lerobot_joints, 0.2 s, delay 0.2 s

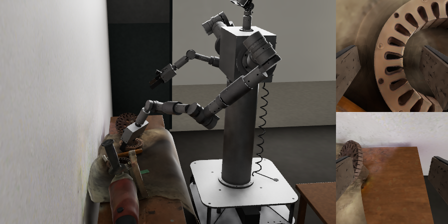R joints 61 -106 -67 -133 32 54 -11, 377 -448 250, 80 -1 -61, -2 -100 -1, 78. L joints 33 116 -37 -44 -22 50 -41, 541 -81 22, 41 -30 -86, -58 -82 1, 61. Camera 508 1774 888, -10 -93 -34, -99 10 0
{"right_j1.pos": 61.2, "right_j2.pos": -106.1, "right_j3.pos": -66.9, "right_j4.pos": -132.7, "right_j5.pos": 32.2, "right_j6.pos": 53.8, "right_j7.pos": -10.9, "right_grip.pos": 100, "left_j1.pos": 33.3, "left_j2.pos": 115.6, "left_j3.pos": -37.0, "left_j4.pos": -44.3, "left_j5.pos": -21.7, "left_j6.pos": 50.2, "left_j7.pos": -41.1, "left_grip.pos": 78}

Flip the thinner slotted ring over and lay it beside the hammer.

{"right_j1.pos": 61.1, "right_j2.pos": -105.9, "right_j3.pos": -66.7, "right_j4.pos": -132.5, "right_j5.pos": 32.5, "right_j6.pos": 53.6, "right_j7.pos": -11.0, "right_grip.pos": 100, "left_j1.pos": 33.0, "left_j2.pos": 115.5, "left_j3.pos": -35.9, "left_j4.pos": -43.9, "left_j5.pos": -22.1, "left_j6.pos": 49.7, "left_j7.pos": -41.7, "left_grip.pos": 76}
